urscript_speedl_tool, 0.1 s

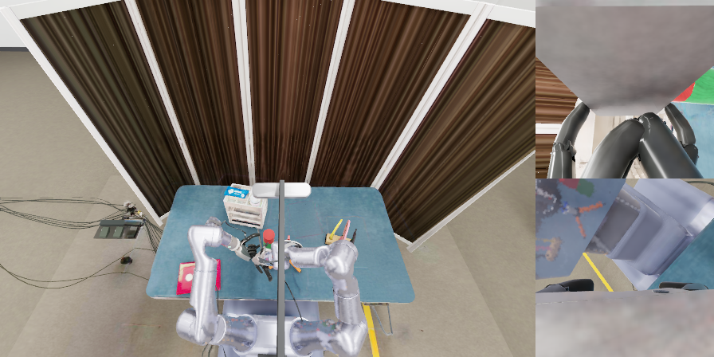R -7 1035 276, 9 75 -65, -55 58 60, 65, tips -18 88 127, -32 137 145, -31 74 86, -43 74 67, -58 71 57. L -47 1101 462, 59 21 78, 4 96 -28, 76, tips 26 82 133, 44 143 146, 34 77 77, 47 83 63, 62 81 51. Camera 1289, 0 79 62, 100 0 0

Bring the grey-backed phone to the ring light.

speedl(in_tool([0.003, -0.003, 0.001, 0.00, 0.00, 0.00]), a=5) # right
rq_move(64) # right
set_thumb([0.000, 0.000, 0.000]) # right
set_index([0.000, 0.000, 0.000]) # right
set_middle([0.000, 0.000, 0.000]) # right
set_ring([0.000, 0.000, 0.000]) # right
set_little([0.000, 0.000, 0.000]) # right
speedl(in_tool([0.002, 0.002, 0.003, 0.00, 0.00, 0.00]), a=5) # left
rq_move(174) # left
set_thumb([0.000, 0.000, 0.000]) # left
set_index([0.000, 0.000, 0.000]) # left
set_middle([0.000, 0.000, 0.000]) # left
set_ring([0.000, 0.000, 0.000]) # left
set_little([0.000, 0.000, 0.000]) # left
